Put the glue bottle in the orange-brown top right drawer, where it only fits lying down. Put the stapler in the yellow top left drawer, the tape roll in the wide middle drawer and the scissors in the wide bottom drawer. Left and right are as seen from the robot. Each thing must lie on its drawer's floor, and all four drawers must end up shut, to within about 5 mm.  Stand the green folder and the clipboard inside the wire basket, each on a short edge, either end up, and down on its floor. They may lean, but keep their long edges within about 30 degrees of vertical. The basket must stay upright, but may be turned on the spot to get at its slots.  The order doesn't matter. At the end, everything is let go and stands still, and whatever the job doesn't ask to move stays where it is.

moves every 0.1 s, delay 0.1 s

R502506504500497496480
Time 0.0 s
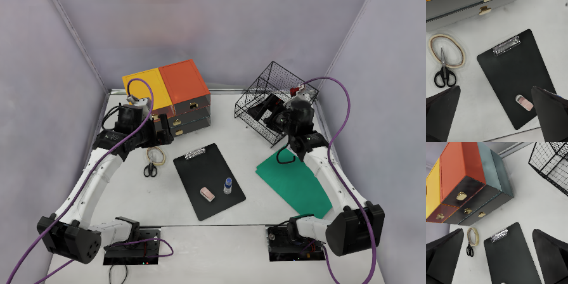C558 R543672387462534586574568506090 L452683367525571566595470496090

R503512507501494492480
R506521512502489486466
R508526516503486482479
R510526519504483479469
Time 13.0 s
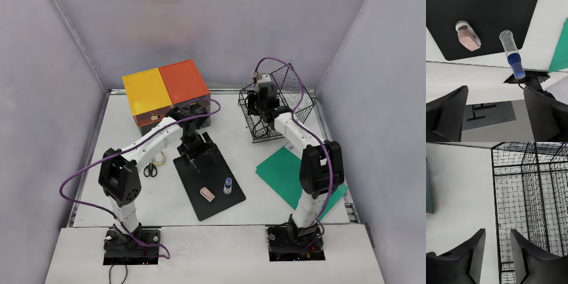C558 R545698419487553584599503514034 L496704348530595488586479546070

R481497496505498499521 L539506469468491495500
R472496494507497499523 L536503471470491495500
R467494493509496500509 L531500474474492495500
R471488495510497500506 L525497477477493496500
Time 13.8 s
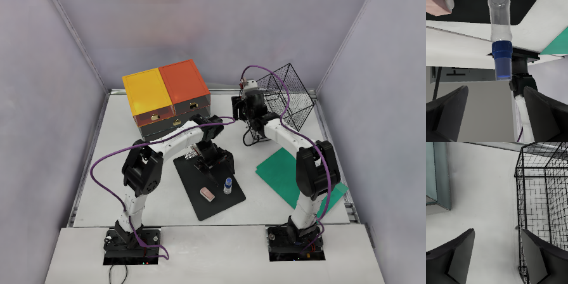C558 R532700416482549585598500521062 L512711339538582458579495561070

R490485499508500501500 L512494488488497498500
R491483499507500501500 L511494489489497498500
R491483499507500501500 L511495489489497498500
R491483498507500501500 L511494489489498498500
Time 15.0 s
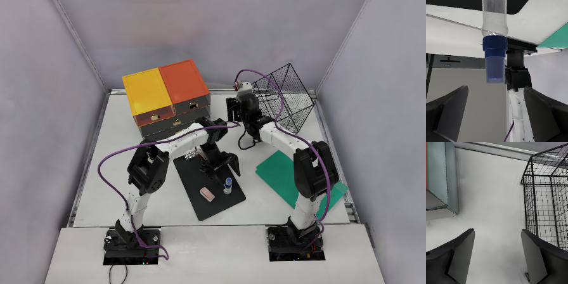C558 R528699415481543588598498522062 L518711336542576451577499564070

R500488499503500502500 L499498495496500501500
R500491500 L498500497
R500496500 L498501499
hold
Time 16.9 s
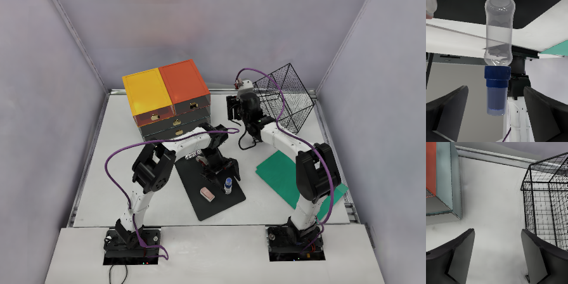C558 R527695415480540590598499522062 L518720335541574447577503564070

R500503499 L500514500
R500503500 L499512499501500500468
R500503500 L499510499500500500468
R500502500 L498508498500500501477
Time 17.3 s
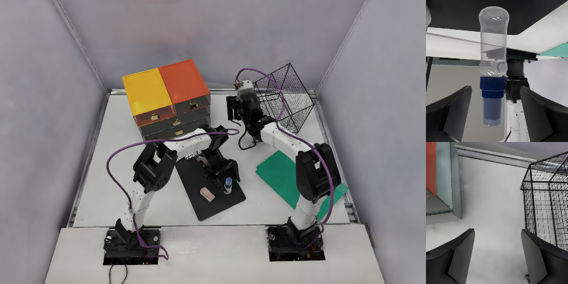C558 R527695415480540589598499522062 L519722336542574448577501564051

L498507498
L498507497
L498507497
L498506498
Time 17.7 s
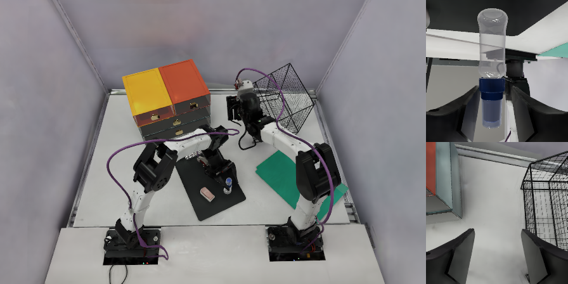C558 R527695415480540589598499522062 L519723336542574448577501564039

L498504499500500501461
L500502500500500500461
L500501500501500500474
L500501500500500500474
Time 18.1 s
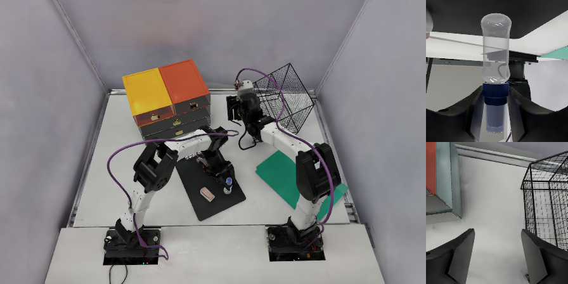C558 R527696415480540589598499522062 L518723335542574448577502564027

L499501500500500500474
L499495499
L499488499
L499476500
L500465500
L496453502502500500490
L493445505505501500490
L481446510510502501490
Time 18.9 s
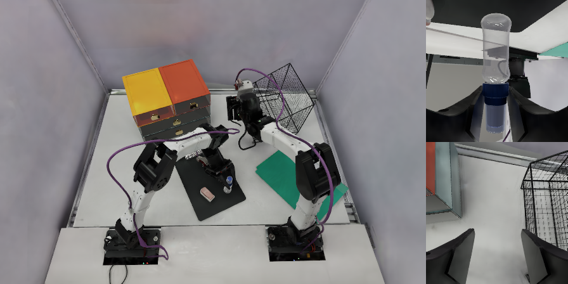C558 R527696415480540589598499522062 L519720336541574447577504564027

L469447516515504501490
L470455514514504500490
R490499497502499500500 L464460519516505501490
R481497494504498501500 L460466521518506502490
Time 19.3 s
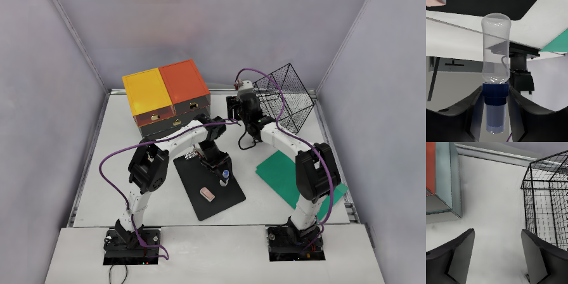C558 R527696415480540589598499522062 L513711339538579452579499562027

R477497493505498502500 L461469519518506502490
R466494490508497503500 L459467520520507501490
R461491490511497504500 L458465521521507501490
R460488491513498505500 L460465521522507501490
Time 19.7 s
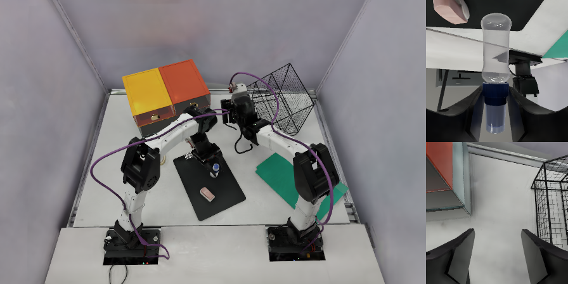C558 R520697412476539589597499526062 L504707345533586461582495558027

R458487491513498505500 L458466522522507501490
R458485492514498506500 L457467523523508502490
R460484493514499506500 L458468522522508502490
R460484492514499506500 L458467523523508502490
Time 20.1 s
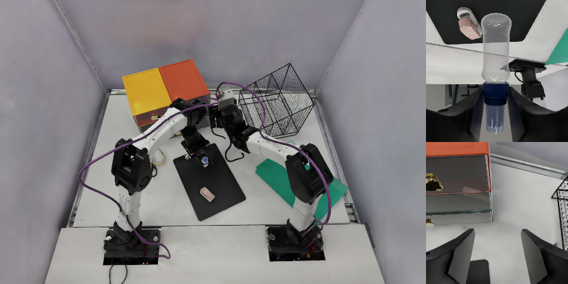C558 R507696408471531590595499531062 L495704350530591472584488552027

R459484491514498506500 L457467523523508502490
R462483492514498506500 L458467522523508502490
R467483493513499505500 L457466524524508503490
R473482495512500505500 L456466525525508503490
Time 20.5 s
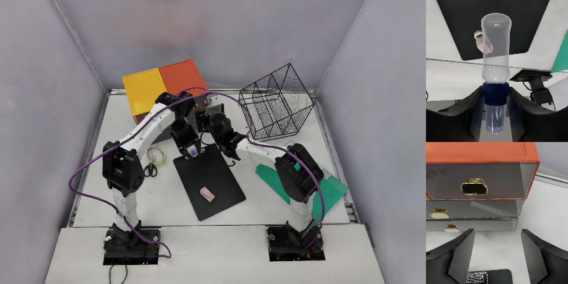C558 R492695404465520591593500536062 L482699358526596487588482544027

R479481497511500504500 L460467524524508503490
R486481503509501504500 L459467524524508503490
R491480508508501503500 L462468523523507503490
R494480511507502503500 L466469523523507502490
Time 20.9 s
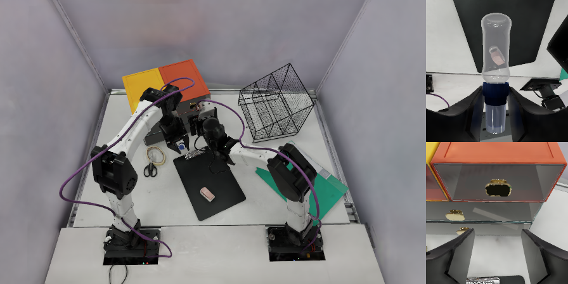C558 R486696402463515591593500538062 L473696362523597497591480536027

R495479511506502503500 L471471522521506501490
R496478510506502503500 L476472520520505501490
R497478509506501503500 L480474518518505501490
R497480508505501503500 L483476516517504501490
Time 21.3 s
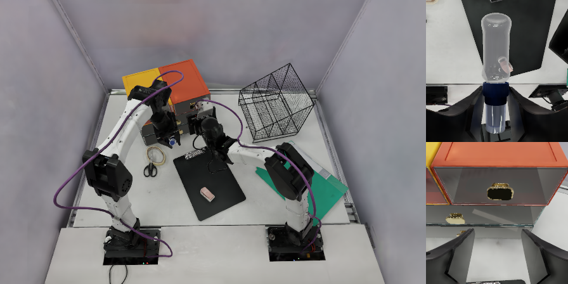C558 R485696403463514592593500538062 L465693367522597507593477529027

R497481508505501503500 L484476515516503501490
R496481507505501503500 L485476514515502500490
R496482507505501503500 L485476513514502500490
R497482507505501503500 L486477513514501500490
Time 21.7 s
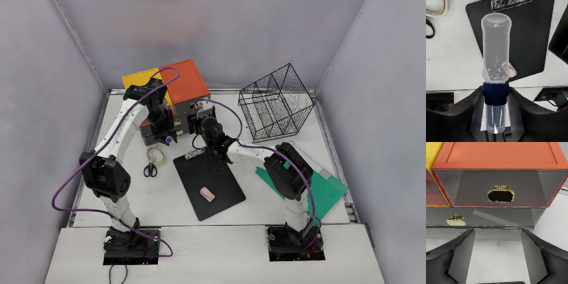C558 R485695404463514592593500538062 L461691369521597513594476524027

R497481507505501503500 L486477512514501500490
R497480506505501503500 L489477511513501500490
R497479506505501503500 L491478509512501500490
R498480506505501503500 L493480508511500500490
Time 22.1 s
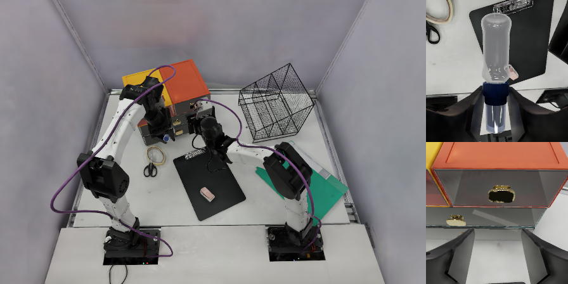C558 R484696404463514592593500538062 L459690371521596516594475522027

R498481506505501503500 L494480508511500500490
R499483505504501502500 L494480508510499500490
R500488504503501501500 L494480507510499500490
R501495502 L495481506509499500490
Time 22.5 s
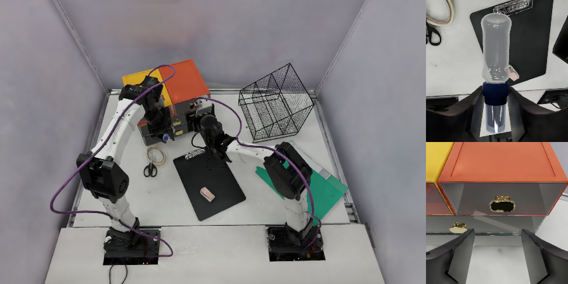C558 R483692405463510592593501537062 L459690371521596517595475521027

L496485506508500500490
L498491506505500500490
L500498504
L501502502
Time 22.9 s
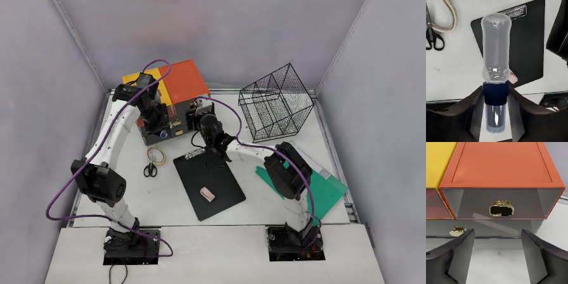C558 R484690405463509593593500537062 L457685372522594525594473519027

L501504501
L501504501
L501503501
L501503501
L501503501
L501504500
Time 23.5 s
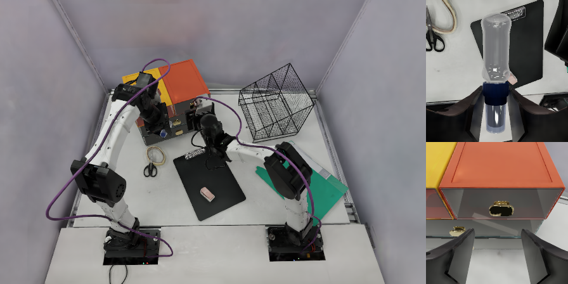C558 R484690405463509593593500537062 L457684373522594526594473519027

L501505500
L501504499
L500503499
hold
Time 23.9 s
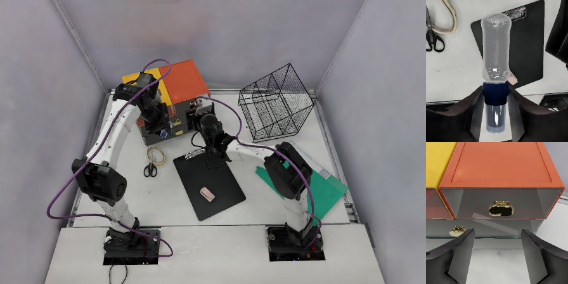C558 R484690405463509593593500537062 L457685373521594525594473519027

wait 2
R498502506
R496501513
R494501519
R492499523
R491498520
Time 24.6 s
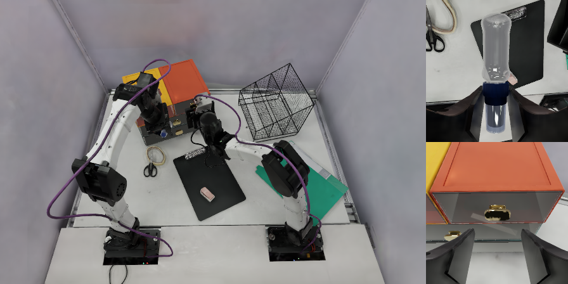C558 R484692409465509593594500535062 L457685373521594525594473519027

R491497516
R491498511500497500500
R491499509499497499500
R493499505499497499500
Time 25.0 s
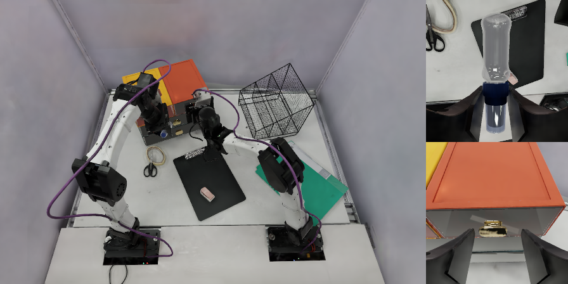C558 R483691414466508594594501534062 L457685373521595525594474520027

R493499503
R495498500500497499482
R495498500500498500482
R495497500500498500486
